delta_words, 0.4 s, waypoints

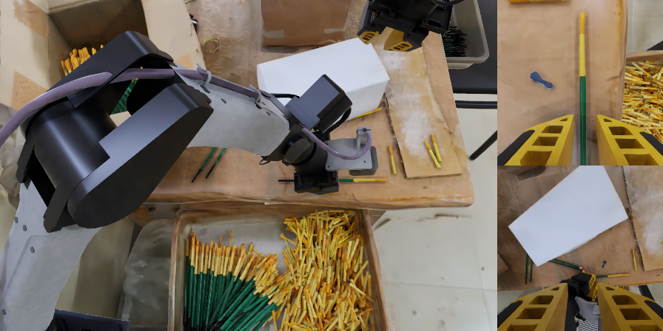R 160 420 381, -18 97 17, 94 22 -26, 23. L 108 631 253, 48 88 -2, -3 -1 -100, 17. Camera 651, -6 91 41, 100 7 0

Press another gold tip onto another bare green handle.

R right 41 down 70 near 18 tipnear 2 ccw 3 tipright 5 open 1 L left 3 up 58 away 4 tipaway 6 cw 9 tipleft 7
